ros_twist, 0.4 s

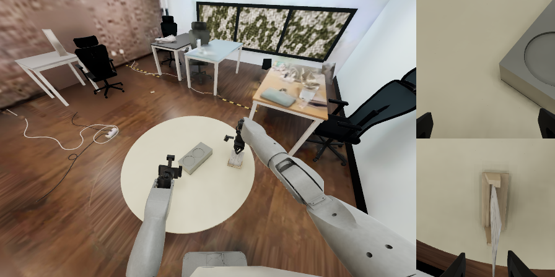R 703 -149 149, -23 7 -97, 93 -26 -24, 35. L 587 285 133, 76 8 -64, -2 -99 -14, 89. Base. Camera 159 63 893, 66 -1 -75, -1 -100 1

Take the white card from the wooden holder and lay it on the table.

right_twist: {linear: {x: -0.001, y: -0.026, z: -0.028}, angular: {x: -0.03, y: 0.00, z: -0.03}}
right_gripper: {position: 0.036}
left_twist: {linear: {x: 0.000, y: 0.000, z: 0.000}, angular: {x: 0.00, y: 0.00, z: 0.00}}
left_gripper: {position: 0.089}
cmd_vel: {linear: {x: 0.000, y: 0.000}, angular: {z: 0.000}}
